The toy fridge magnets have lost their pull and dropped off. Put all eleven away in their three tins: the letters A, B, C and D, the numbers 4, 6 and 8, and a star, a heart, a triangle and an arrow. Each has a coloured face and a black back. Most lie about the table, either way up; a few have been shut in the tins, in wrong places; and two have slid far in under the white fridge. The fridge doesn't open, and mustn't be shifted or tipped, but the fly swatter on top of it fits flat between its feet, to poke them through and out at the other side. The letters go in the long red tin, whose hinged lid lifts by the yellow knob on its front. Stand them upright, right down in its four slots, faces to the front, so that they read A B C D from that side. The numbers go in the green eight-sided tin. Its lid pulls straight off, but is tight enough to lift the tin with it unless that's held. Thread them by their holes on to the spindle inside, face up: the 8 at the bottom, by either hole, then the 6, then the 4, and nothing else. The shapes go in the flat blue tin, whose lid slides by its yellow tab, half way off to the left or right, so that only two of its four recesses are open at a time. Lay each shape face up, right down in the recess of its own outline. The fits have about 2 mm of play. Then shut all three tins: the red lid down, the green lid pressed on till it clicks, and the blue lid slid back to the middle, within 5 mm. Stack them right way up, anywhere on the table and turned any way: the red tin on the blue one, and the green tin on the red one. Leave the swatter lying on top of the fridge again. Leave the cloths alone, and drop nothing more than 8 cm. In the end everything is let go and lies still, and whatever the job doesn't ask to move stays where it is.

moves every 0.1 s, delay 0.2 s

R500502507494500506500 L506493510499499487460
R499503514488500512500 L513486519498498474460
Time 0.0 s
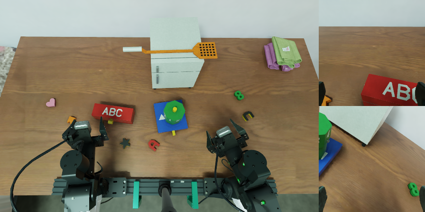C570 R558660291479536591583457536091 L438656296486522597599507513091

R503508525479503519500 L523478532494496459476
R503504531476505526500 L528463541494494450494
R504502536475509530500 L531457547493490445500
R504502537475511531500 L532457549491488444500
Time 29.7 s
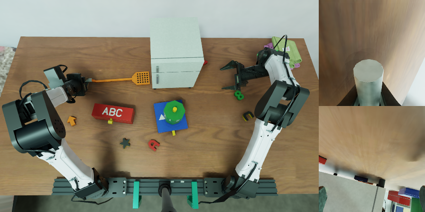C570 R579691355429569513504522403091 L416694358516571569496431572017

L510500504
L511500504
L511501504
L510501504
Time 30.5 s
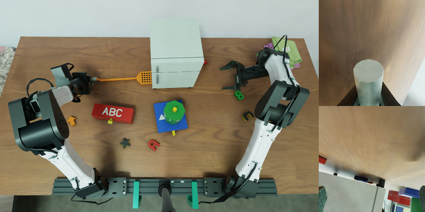C570 R579691355429569513504522403091 L422694359517571569497431572017

L509500504
L510500504
L511500504
L510501504
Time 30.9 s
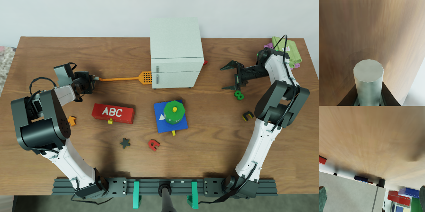C570 R579691355429569513504522403091 L424694360517571568498431572017

L510501503
L510501503499498500490
L510501503
L510501504
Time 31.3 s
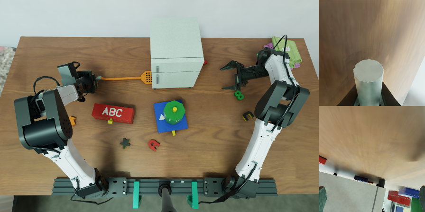C570 R579691355429569513504522403091 L428694361518571568498431572017

L510501504
L510501504499499501490
L510501503
L510501503
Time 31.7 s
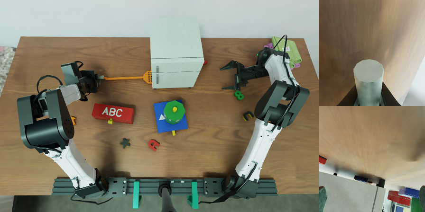C570 R579691355429569513504522403091 L430694362518571568498431572017

L510501504
L510501504
L510501504
L509501504
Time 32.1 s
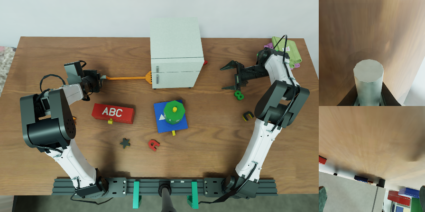C570 R579691355429569513504522403091 L433694362519571568499431572017

L509501504
L510501503500498501490
L510501503
L511502502
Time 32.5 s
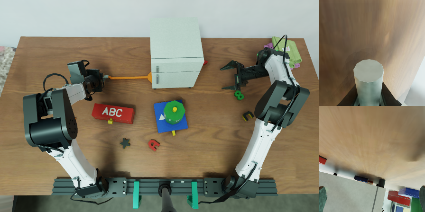C570 R579691355429569513504522403091 L436694363519570568499430572017

L510501503499499500490
L510502503
L510501503
L511501504
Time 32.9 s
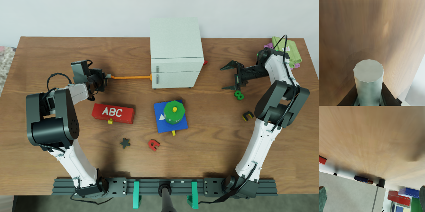C570 R579691355429569513504522403091 L439694363520570568500430572017

L511501504
L511501504
L510501504
L510501505
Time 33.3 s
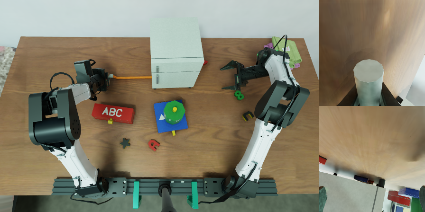C570 R579691355429569513504522403091 L442694363521571568500431572017

L509501504499498501490
L509501504
L509501504
L510501504
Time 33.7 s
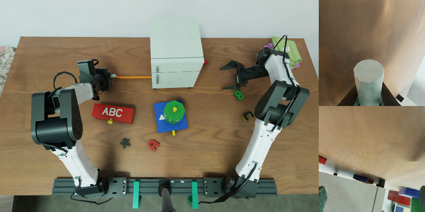C570 R579691355429569513504522403091 L445694364521571567501431572017

L510501504
L510501504
L510501504
L510500505
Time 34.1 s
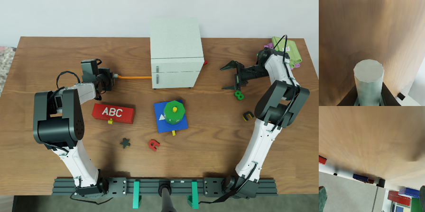C570 R579691355429569513504522403091 L447694364521571567501431573017

L510501504
L510500505
L510500505
L510500505
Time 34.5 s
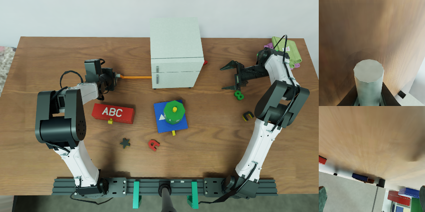C570 R579691355429569513504522403091 L450694364521571567501431573017

L510500505
L510500505
L510500505
L508500505
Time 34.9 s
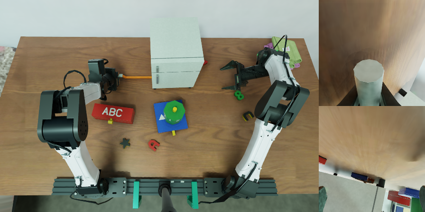C570 R579691355429569513504522403091 L454694364521571567501432573017

L508500505
L508500505
L509500505
L510500505
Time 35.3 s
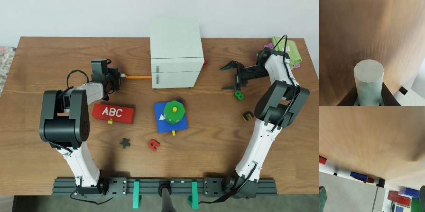C570 R579691355429569513504522403091 L456694364521571567501432573017

L510501505
L510501505
L510501505
L510501505
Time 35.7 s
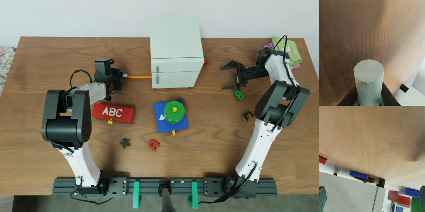C570 R579691355429569513504522403091 L459694364521571567501432573017

L510501505
L510501506
L510501506
L510501506
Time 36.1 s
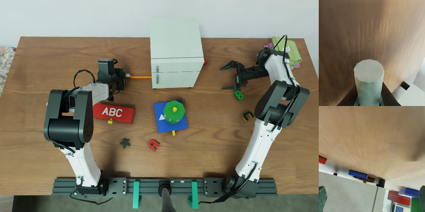C570 R579691355429569513504522403091 L462694364521571567501432573017

L510501507
L510501507
L508501507
L508501508
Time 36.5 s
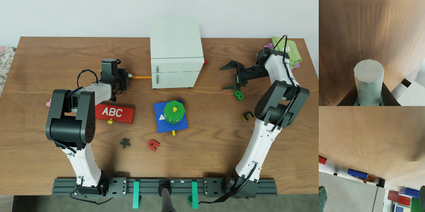C570 R579691355429569513504522403091 L465694364521572567501432573017

L509501508
L510500509
L511501509
L510501509
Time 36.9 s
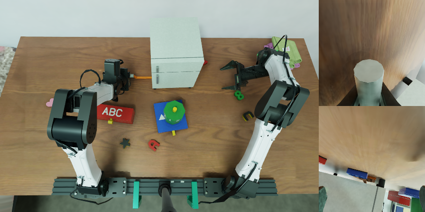C570 R579691355429569513504522403091 L467694364521572567501432573017

L510502509
L511502509
L511502509
L511503508
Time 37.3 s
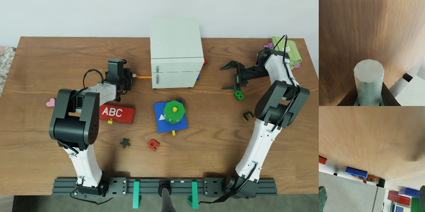C570 R579691355429569513504522403091 L470694364521571567501431573017

L511504508
L511505508
L511506508
L511507507
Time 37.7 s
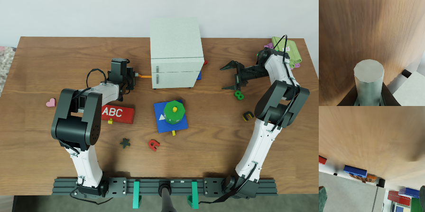C570 R579691355429569513504522403091 L473692365521570568502430572017

L511509506
L509510506
L509510506499498501490
L509510506
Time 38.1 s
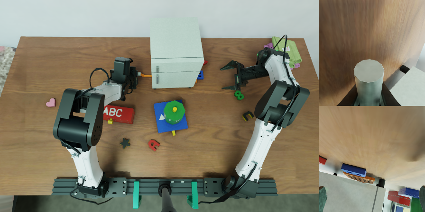C570 R579691355429569513504522403091 L476692365521570568501430571017

L511510506
L512509506498497500490
L513508507498497499490
L513508507499497499490
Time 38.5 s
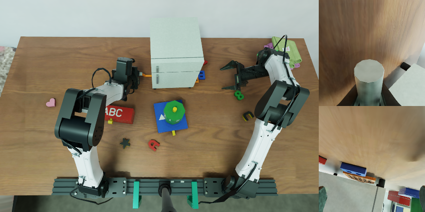C570 R579691355429569513504522403091 L478692365521570568502430572017

L512508507
L509507507
L506507507
L505507508
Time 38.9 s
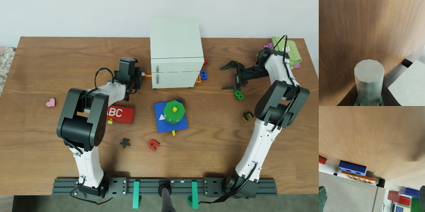C570 R579691355429569513504522403091 L480692365522570568501431572017

L505507508
L505507508
L503507505
L500506502
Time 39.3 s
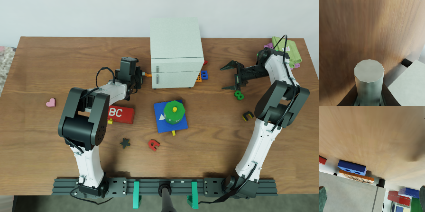C570 R579691355429569513504522403091 L481692366522570568500430572017

L499503502
hold
hold
hold
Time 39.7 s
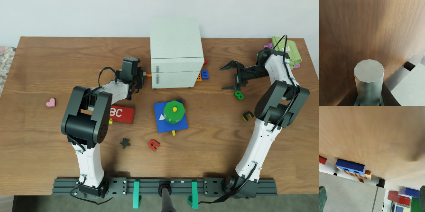C570 R579691355429569513504522403091 L481694367520571568499431572017

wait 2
L493499499
L485497499
L472495498499500501490
L461494496
L455494494
L456493491
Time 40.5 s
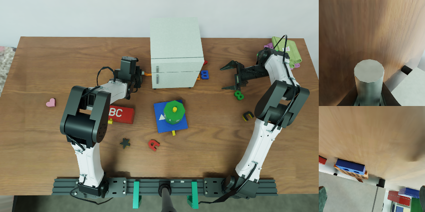C570 R579691355429569513504522403091 L474694368518571568497431572017

L459492489500503501490
L460492489500504501490
L460492489501504501490
L460492488501505501490
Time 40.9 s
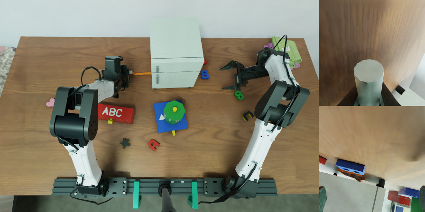C570 R579691355429569513504522403091 L461694368516571568496431573017

L460492487500504500490
L461492487500504500490
L462491485501503500490
L462490485501503501490
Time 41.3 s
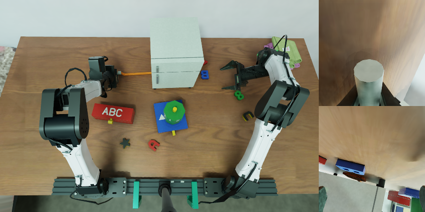C570 R579691355429569513504522403091 L447694367516572568495432573017

L463491483
L463491483501502500490
L463490483
L464490481501502500490
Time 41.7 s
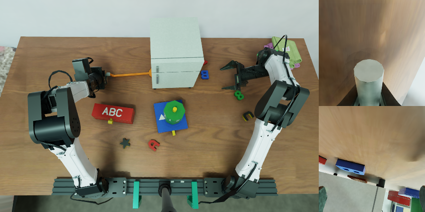C570 R579691355429569513504522403091 L432694365514572568494432573017

L465490481501502500490
L464489482
L464487483502502501490
L463485485503502501490
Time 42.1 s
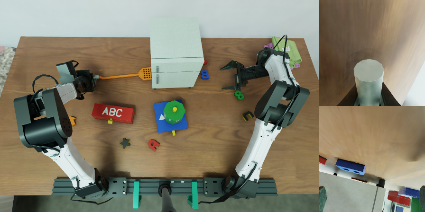C570 R579691355429569513504522403091 L420695361513573567491433574017

L466479484504502502490
L468472484504503502490
L480456472504503502490
L490441462506504502490
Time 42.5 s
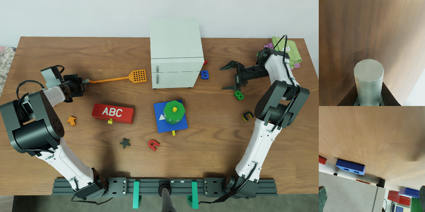C570 R579691355429569513504522403091 L409696354512574566488435575017

L499431454507505502490
L505437448506505501490
L507447445504505500490
L508452443503505500490
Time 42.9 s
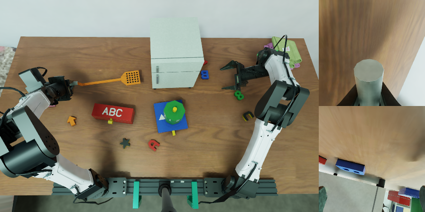C570 R579691355429569513504522403091 L404677342511572568490433573017

L508451445503505500490
L509450448504505500490
L517451457504505500490
L523451467505506501490
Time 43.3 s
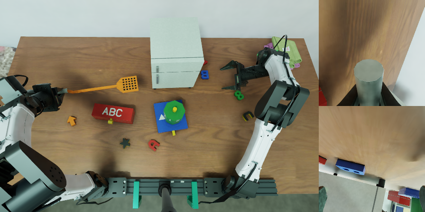C570 R579691355429569513504522403091 L405661324511574567489434574017

L534449482506507501490
L539445493507506501490
L548446502506506500490
L554449507504504499490
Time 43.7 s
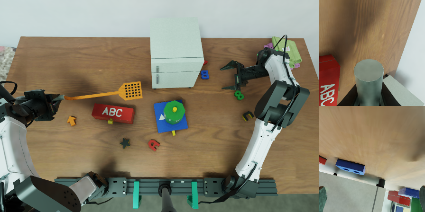C570 R579691355429569513504522403091 L413647316514573567492433574017

L555452508503502498490
L553454506502500497490
R495496485500497497460 L550459509501498497490
R490492469500493494460 L547463513501497498490
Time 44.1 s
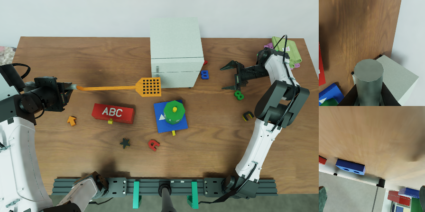C570 R579691355429569513504522403091 L433632320521571567499431573017

R483481448500488488472 L542475522500496498490
R480467440504483482490 L537487530498495497490
R470461439505477478500 L532503540497495498490
R464463441504473475500 L529508548498494499490
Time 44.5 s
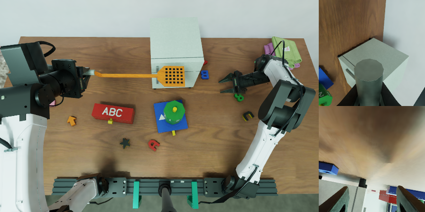C570 R574687337435576503515516402042 L452622330524569568501430571017

R457468446504471472500 L528510551499495499490
R454469449505470470500 L528510552499495499490
R453467451507471469500 L524511547499496499490
R454465453509473468500 L522511542500496500490
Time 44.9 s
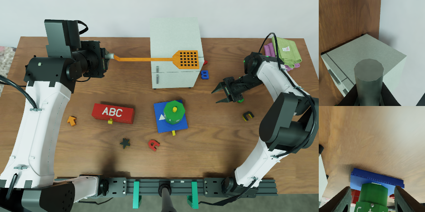C570 R559677322454588491545514412042 L462626347523570567500431572017

R455466456513477469500 L512514526500497500490
R457467459516479470500 L505515513
R456467475519482473500 L499514502
R456467492521484475500 L498518497
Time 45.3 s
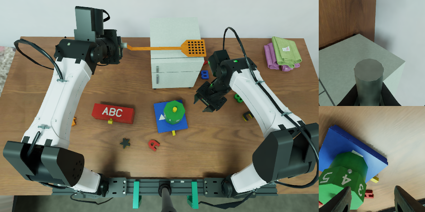C570 R536664305486599494578507437042 L469630359522569569498429571017

R457471515522487479500 L498524493496499500490
R460477527521488481500 L499520492497499500490
R479497523514494485500 L499513493
R494510514508499490500 L499509492
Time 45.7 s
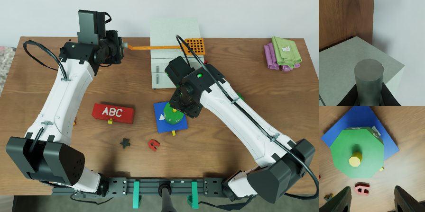C570 R520655306501599511589504454042 L469634360521569569497429571017

R504507509505502494500 L499506492
R504505505504501495500 L499506492
R504505501502501495500 L499506492
R504505500501501496500 L499505492
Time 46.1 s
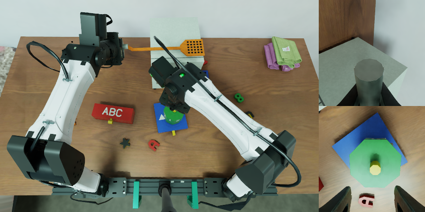C570 R518656309507598516590501456042 L469635360521569569497430571017

R503505500501501496500 L499501493
R503505500501501496500 L499498495
R502504500501500497500 L499498496
R501503500 L500498498
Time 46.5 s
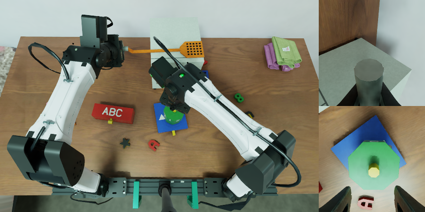C570 R519657310509598517589500455042 L469637359521570568496431572017

L500498499
L500498499
L500498499
hold
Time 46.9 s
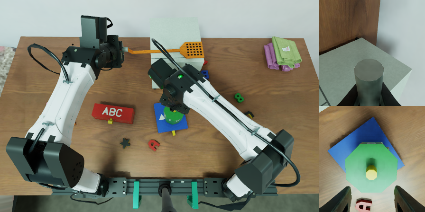C570 R520658310511598518589498455042 L469637358521570568496431572017

hold
hold
hold
R498510498499500500500 L500500500500501500529
R497519497498500499500 L500500501500500500529
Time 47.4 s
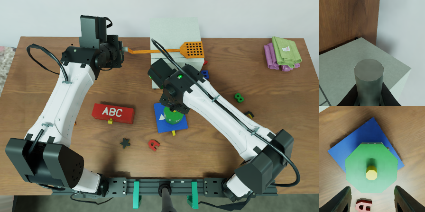C570 R519658310511598518589498455042 L469636358521570568497431572021

R499525497 L500499500500500500519
R500525498 L499498500
R501524499 L497492495
R501523499500501500500 L495487490
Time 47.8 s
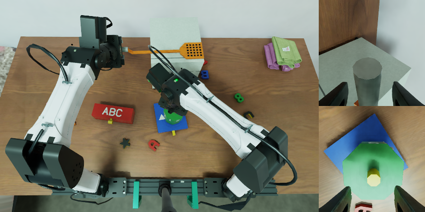C570 R519665309512598517590497456042 L468636358521570568497431572045

R501519499 L494476485
R501514499500501501500 L492470481
R500506500 L493474483
L494477488
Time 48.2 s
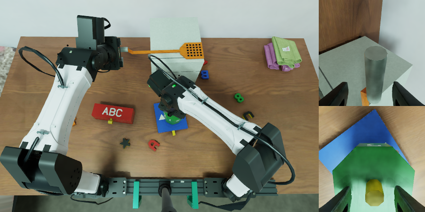C570 R519672309511598517589497455042 L468632351520572566497433574045

L495486495
L496493500
L496497503
L496498503
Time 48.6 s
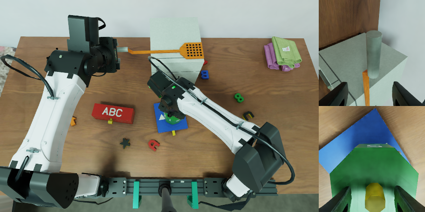C570 R519673309511598517589498455042 L467627348521570568498431572045

L496498503
L497498503
L499498503
L500498503
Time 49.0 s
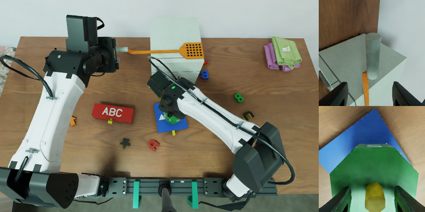C570 R519673309511598517589498455042 L466627348520570568497431572045

L500499502
hold
L500501502
L500501502
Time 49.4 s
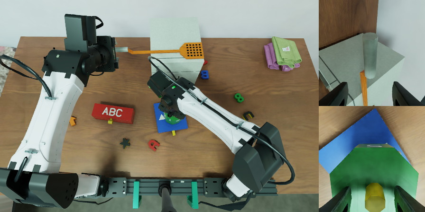C570 R519673309511598517589498455042 L466626348521570569497430572045

L500502501
L500504501
L500504501
L500504500
L500502500
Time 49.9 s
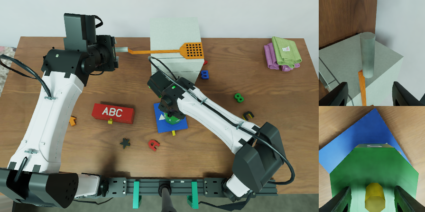C570 R519673309511598517589498455042 L466626348521570569497430572045

hold
hold
R500499500500500500465
R500499500500500500465
